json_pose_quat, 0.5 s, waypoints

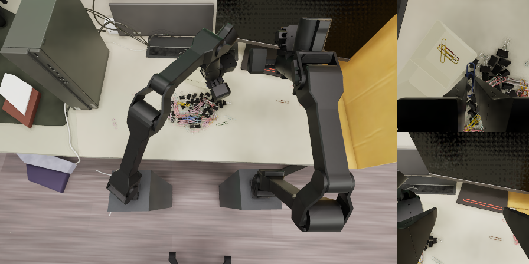R 352 -236 268, 75 -1 -66, 0 -100 0, 86. L 380 -66 82, 13 -11 -99, -92 -38 -8, 6. Camera -46 -4 772, 32 -1 -95, -1 -100 1
{"right": {"position": [0.352, -0.236, 0.268], "rotation": [0.003, 0.910, -0.001, 0.415], "gripper": 0.086}, "left": {"position": [0.380, -0.066, 0.082], "rotation": [0.008, 0.827, -0.556, 0.084], "gripper": 0.006}}

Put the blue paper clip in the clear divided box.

{"left": {"position": [0.436, -0.084, 0.039], "rotation": [0.011, 0.846, -0.521, 0.116], "gripper": 0.000}}
